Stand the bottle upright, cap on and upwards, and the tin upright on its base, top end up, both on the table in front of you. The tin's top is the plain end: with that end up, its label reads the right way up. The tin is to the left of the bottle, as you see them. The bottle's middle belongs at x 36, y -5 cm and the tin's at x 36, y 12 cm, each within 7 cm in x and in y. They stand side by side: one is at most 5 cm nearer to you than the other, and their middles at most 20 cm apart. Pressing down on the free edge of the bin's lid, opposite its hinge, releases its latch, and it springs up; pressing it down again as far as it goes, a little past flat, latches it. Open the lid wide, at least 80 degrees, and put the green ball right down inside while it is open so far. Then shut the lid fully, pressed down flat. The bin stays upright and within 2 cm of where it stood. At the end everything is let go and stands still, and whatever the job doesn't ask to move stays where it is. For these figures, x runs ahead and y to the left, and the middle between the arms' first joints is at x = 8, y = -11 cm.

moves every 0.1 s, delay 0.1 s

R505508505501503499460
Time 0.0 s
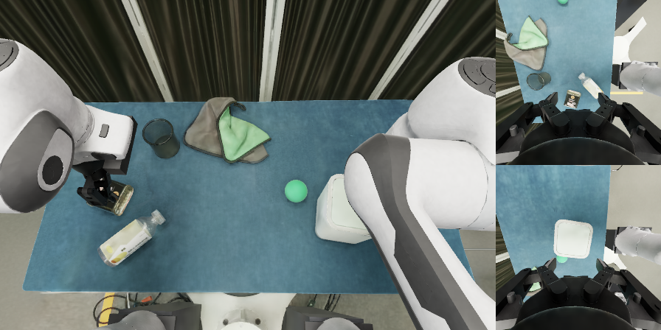C567 R561644296498600497496497400085e557558180 L436642303501600501496501400085e432558184

R509517511501505499460
R513526502501508499460
R516534491500510498460
R514534478500509498460
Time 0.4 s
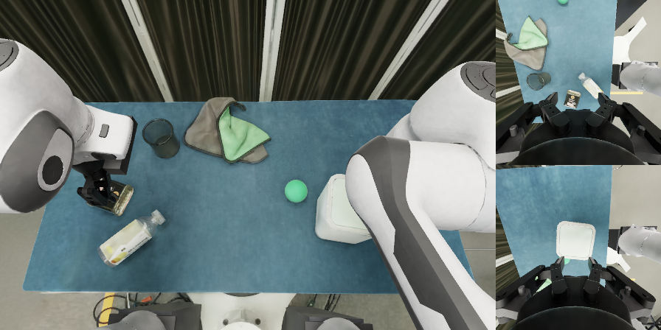C567 R563646297498600500492500400046e557558180 L436642303501600501496501400085e432558184

R511530470500508498460
R507519475501505498473
R505509482502504498489
R504503490503502498500
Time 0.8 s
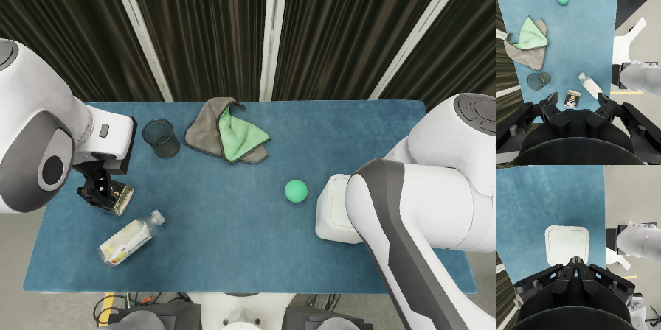C567 R565655291498600497486497401001e555559178 L436642303501600501496501400085e432558184

R504501494503502498500
R504502496502502498500
R504503496501502498499
R504503496
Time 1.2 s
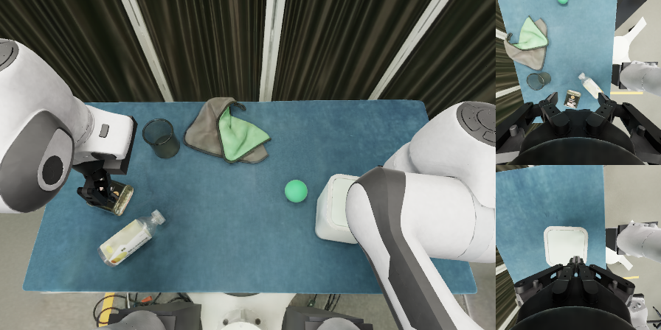C567 R565654290498600499485499401001e555561175 L436642303501600501496501400085e432558184

R503502497
R502501498
hold
hold
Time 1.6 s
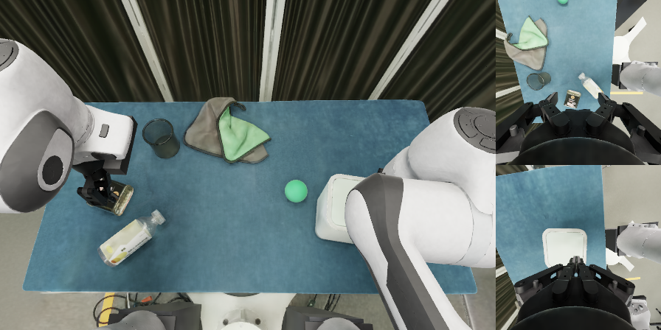C567 R566655289500600500484500401001e555562174 L436642303501600501496501400085e432558184

hold
hold
hold
R500514501
R500528501
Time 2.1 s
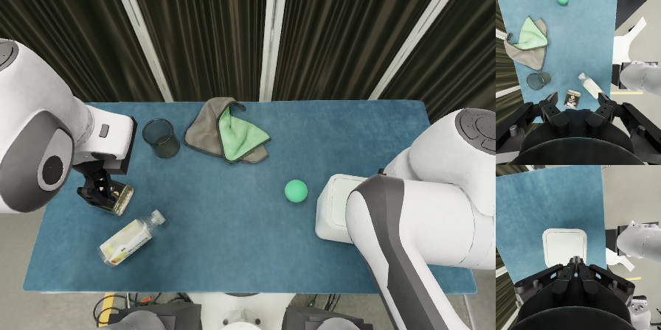C567 R566655289500600500484500401001e555562173 L436642303501600501496501400085e432558184

R500541501
R500549500
R500543501
R500534502497499500499
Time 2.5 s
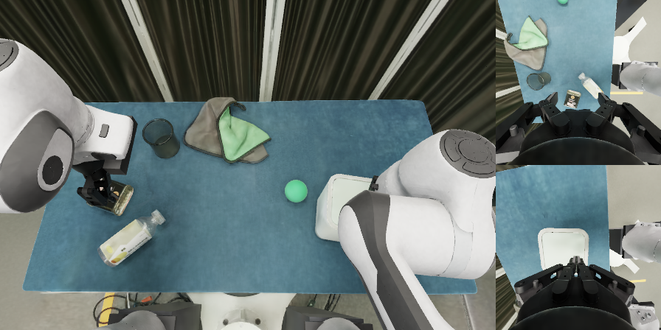C567 R566665289500600503484503401001e555561175 L436642303501600501496501400085e432558184

R501524504497500500499
R501518505497500500499
R501516504497500500499
R501516504497500500499
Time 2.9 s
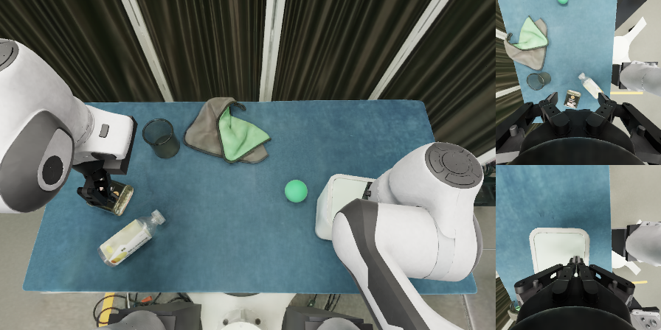C567 R566671289500600503484503401001e555559179 L436642303501600501496501400085e432558184

R501513503497500500499
R501511503497500500499
R501508503497500500499
R501507504497500500499
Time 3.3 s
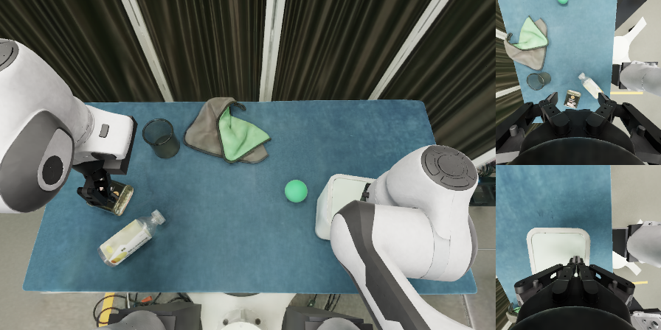C567 R566673289500600503484503401001e555558180 L436642303501600501496501400085e432558184

R501506504497500500499
R501506504497500500499
R501506503497500500499
R500504503
R500503503
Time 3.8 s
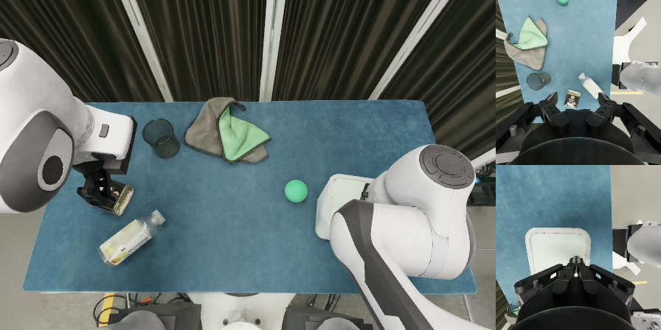C567 R566674289500600502484502401001e555557182 L436642303501600501496501400085e432558184

R500502502
R500502500
R500502499
R499502497
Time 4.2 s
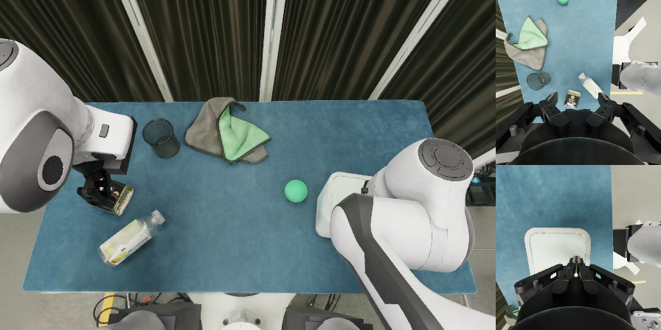C567 R566674290500600501484501401001e556556185 L436642303501600501496501400085e432558184

R499502497
R499502497
R499502497
R499502497
R499502497
R499489494
R498475491
R498452486
R497431480
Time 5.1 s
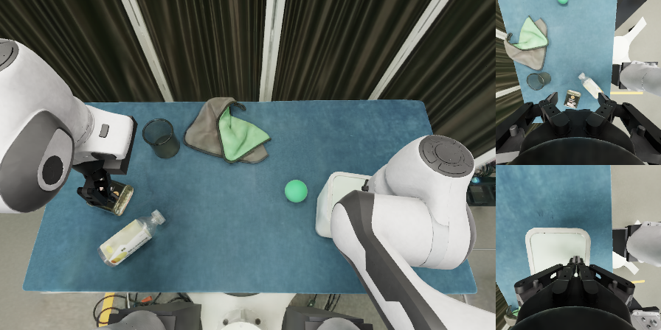C567 R566672290500600499484499401001e556557184 L436642303501600501496501400085e432558184

R496427480502500500540
R494431481505500499540
R485451493506502497540
R476470504505503495540
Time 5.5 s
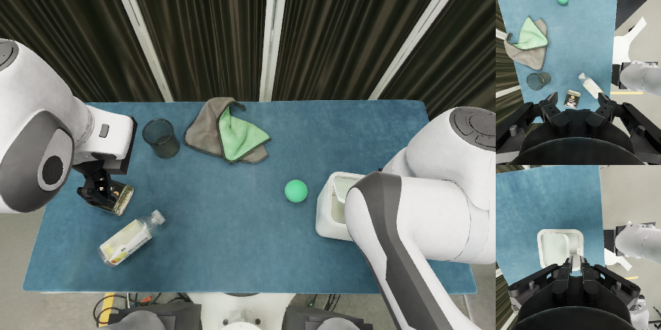C567 R566655289500600498483498401022e555561175 L436642303501600501496501400085e432558184

R455485522505507490540
R437492536504510487540
R425495549505512486531
R419498557505512486518
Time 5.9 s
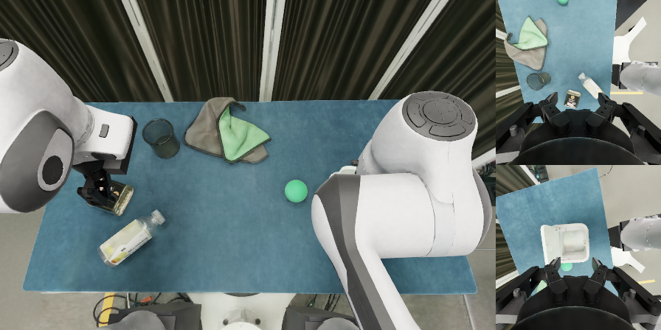C567 R556650296513599504475507403073e552561177 L436642303501600501496501400085e432558184

R427511554504511489505
R441523550503510491500
R463548537501508493500
R479568525500506495500
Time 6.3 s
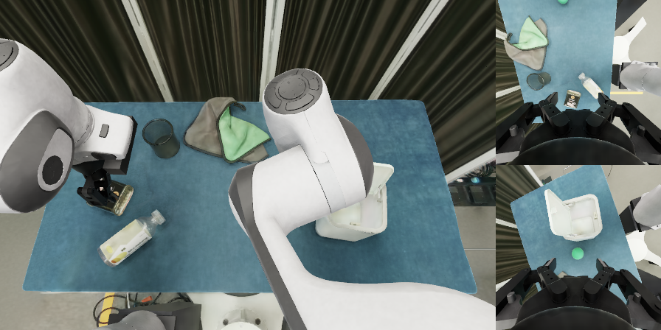C567 R534655311526596508466517407085e547553197 L436642303501600501496501400085e432558184

R491581514500504497500
R496586506500503498500
R499571501
R500556498
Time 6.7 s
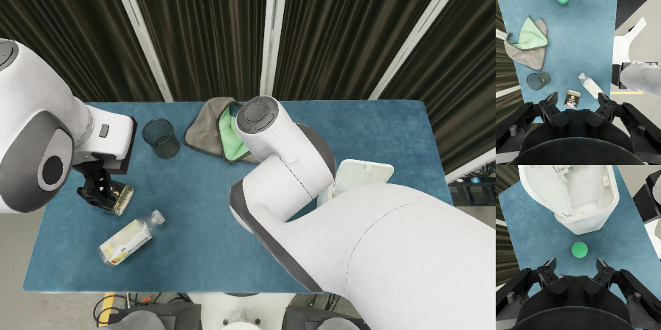C567 R529683317530595507464518409085e548551224 L436642303501600501496501400085e432558184

R502528499
R503507501
R505492504503501498500
R506485505504501497500
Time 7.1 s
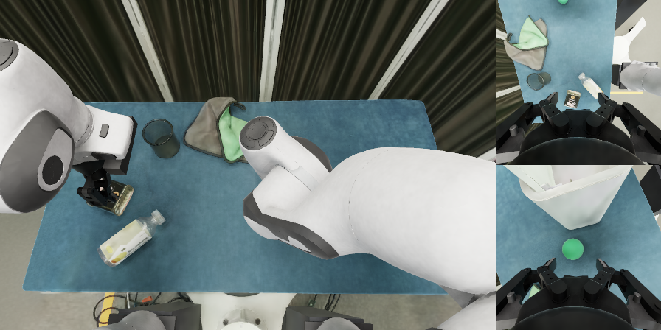C567 R528694315527596504462514409085e551553238 L436642303501600501496501400085e432558184

R506485504504501496500
R507486502503500496500
R508486501503500496500
R509487500502500496500
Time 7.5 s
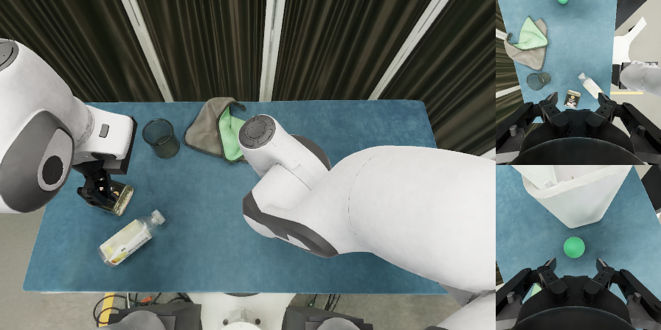C567 R528693317527596505462515409085e551553237 L436642303501600501496501400085e432558184

R509489499502500496500
R506493497
R504498496
R502502496
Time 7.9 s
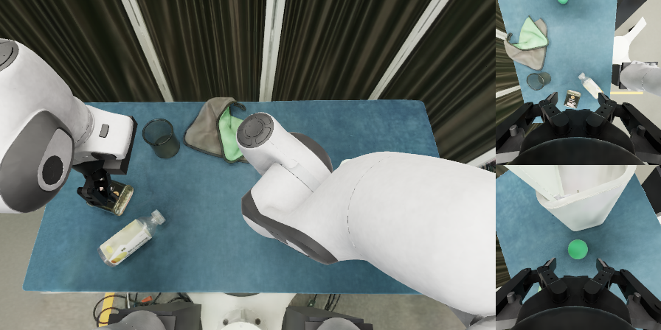C567 R530690317530595507462519409085e550552234 L436642303501600501496501400085e432558184

R501503497
R499503499
R498502500
R498502501
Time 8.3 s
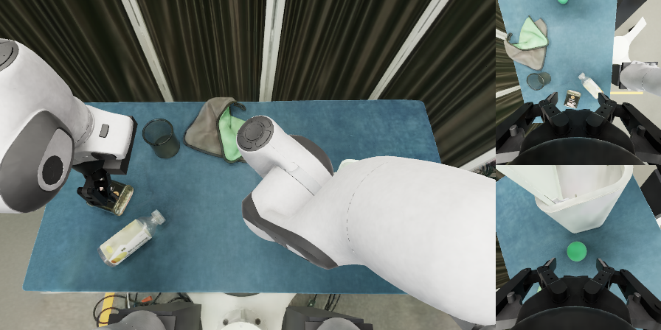C567 R530690316531595507463519409085e550552234 L436642303501600501496501400085e432558184

R498501501
R498501501
R498501501
R498501501
R498501501
R498501501
R498501501
R503514502
R507526502
R511539502
R512548501498501503500
R510549501496502504500
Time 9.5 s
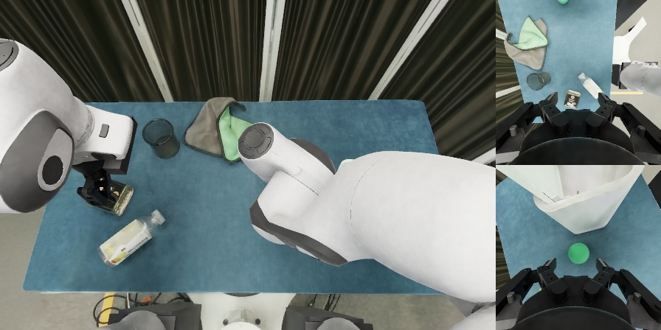C567 R533694317533594510464522409085e552553238 L436642303501600501496501400085e432558184

R509545502496502504500
R506536504497501503500
R503527507
R500517507
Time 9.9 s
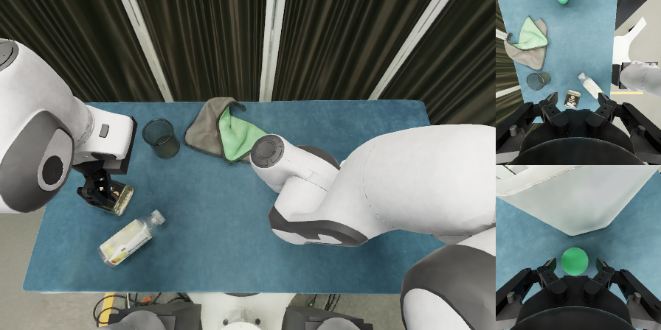C567 R536706316531595507463519409085e556556249 L436642303501600501496501400085e432558184

R499510507
R498506507500500500492
R499504507500500500492
R499503506500500500493
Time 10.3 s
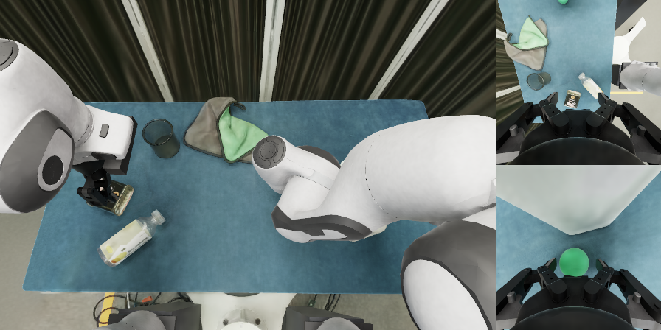C567 R537708316530595507463518409080e558558252 L436642303501600501496501400085e432558184

R499504505
R499504504
R499504503
R499503501
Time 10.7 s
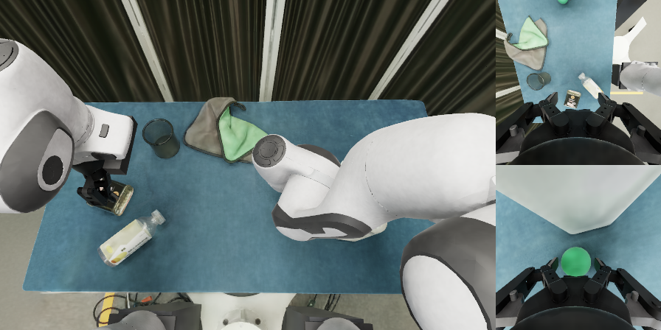C567 R536709317530595507463519409077e558558253 L436642303501600501496501400085e432558184

hold
hold
R501498500
R501497500500500499482
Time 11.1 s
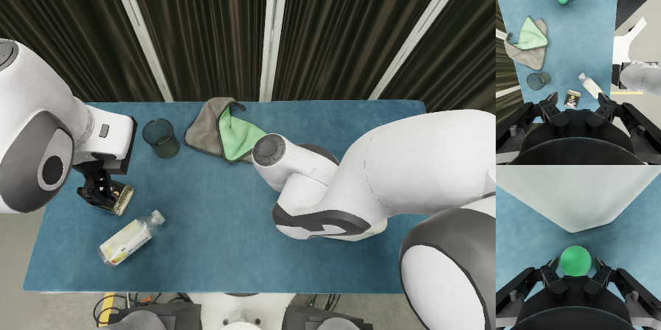C567 R536710317529595506462518409077e558559255 L436642303501600501496501400085e432558184

R502496500500500499482
R502496500500500499460
R502497499500500499460
R502497499500500499460
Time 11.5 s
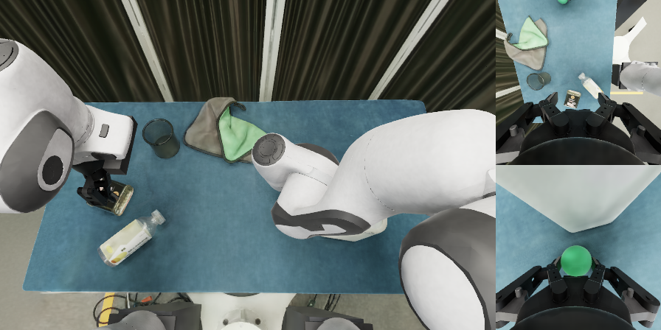C567 R536710318529595507462518409061e558559255 L436642303501600501496501400085e432558184

R501497499500500499460
R501497499
R501497499
R500497499
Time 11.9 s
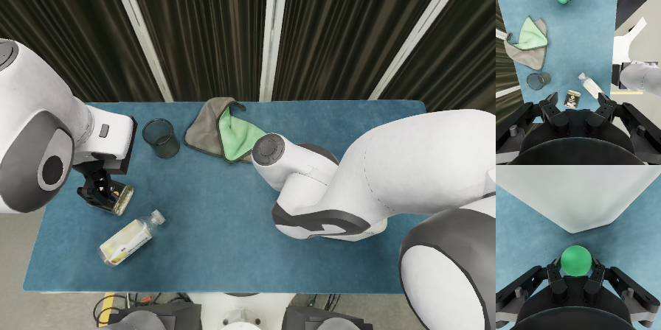C567 R536710318530595506462518409061e558559254 L436642303501600501496501400085e432558184

R500497499
R500497499
R501483500
R501469500
R501455499
R503446498
R506458495
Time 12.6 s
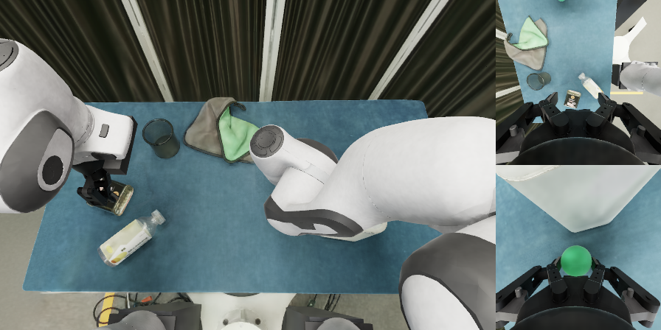C567 R535703319529595505461517409061e556557249 L436642303501600501496501400085e432558184

R508475492
R509491490
R507501490
R505505491498500502490
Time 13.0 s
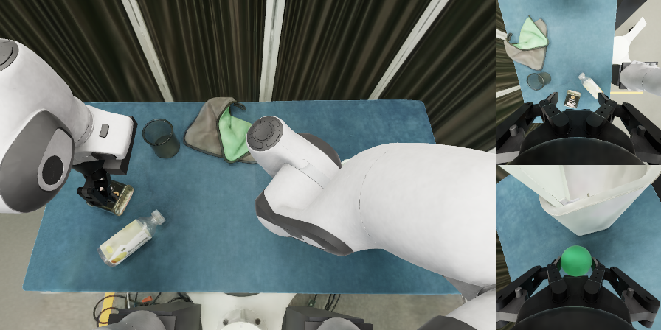C567 R535693319532594509463521410061e552553238 L436642303501600501496501400085e432558184

R503504494498500503490
R502503496
hold
hold
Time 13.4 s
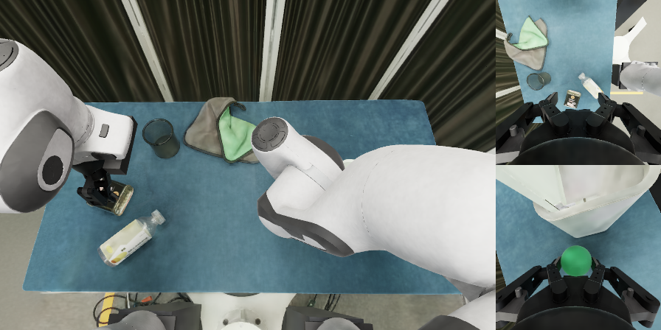C567 R537694317531595506462518409061e553553238 L436642303501600501496501400085e432558184

R498499500
R498498500
hold
hold
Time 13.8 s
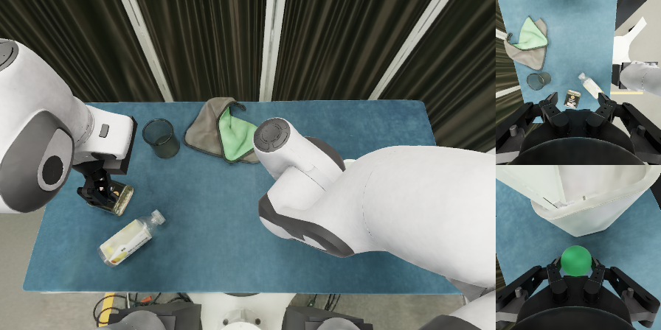C567 R536695317529595507462518409061e553553238 L436642303501600501496501400085e432558184

hold
hold
hold
hold
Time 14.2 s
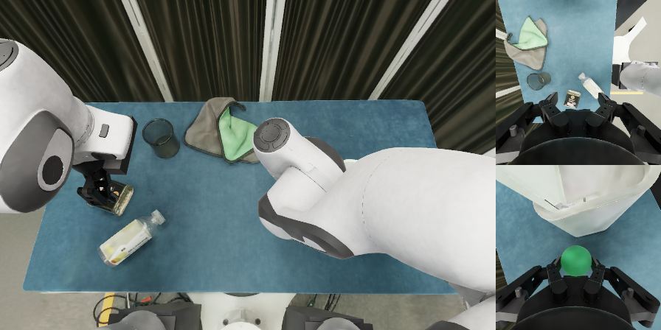C567 R536694317530595507462518409061e552552237 L436642303501600501496501400085e432558184

hold
R500486500
R500471500
R502450500501501499490
R504434499501501497490
R505423497502501496490
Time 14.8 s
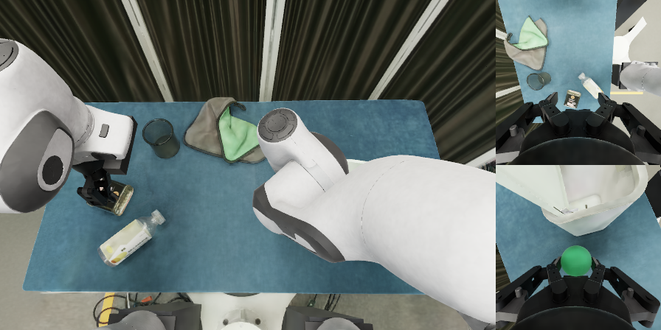C567 R536685318526596505461516409061e549551227 L436642303501600501496501400085e432558184

R504418497502501496490
R504418497501501497490
R503421498500502499490
R503424499
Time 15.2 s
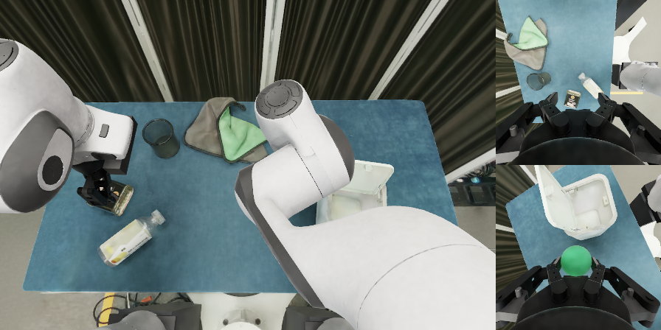C567 R536664317529595508461519410061e545551210 L436642303501600501496501400085e432558184

R502426499
R502427499498503501490
R502427499498503501490
R508429496500510503490
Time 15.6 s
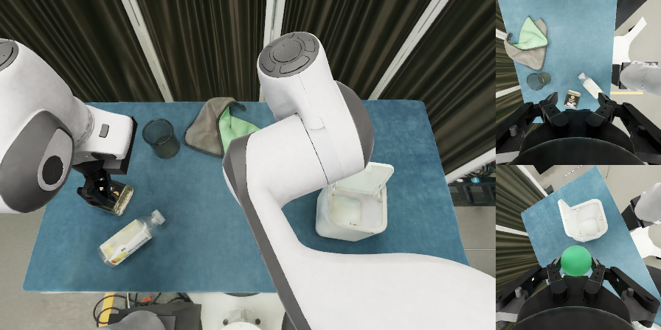C567 R537642317529595508460520411061e544553197 L436642303501600501496501400085e432558184

R513430492501516505490
R526447484503529508490
R537463478505541511490
R547481473505552513490
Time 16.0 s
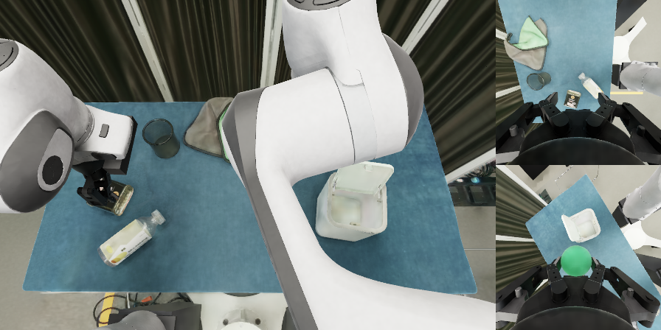C567 R540623314524597507444520419061e544555191 L436642303501600501496501400085e432558184

R553493469505558514490
R554502467503561514490
R553506466502562514490
R545523469500554511490
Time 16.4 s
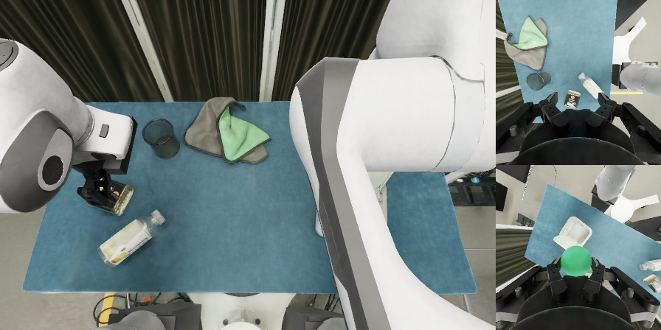C567 R554619306511599503408511463061e540558185 L436642303501600501496501400085e432558184

R538538472500546509490
R525555479499533506490
R516567485499523504490
R510572490499515502490
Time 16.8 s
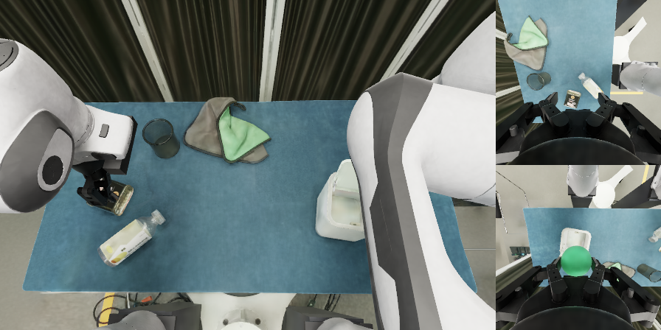C567 R565630299501600501400501504061e535561182 L436642303501600501496501400085e432558184

R506573492499510501490
R504569495499508500490
R502565497498506499490
R500557500497505500490
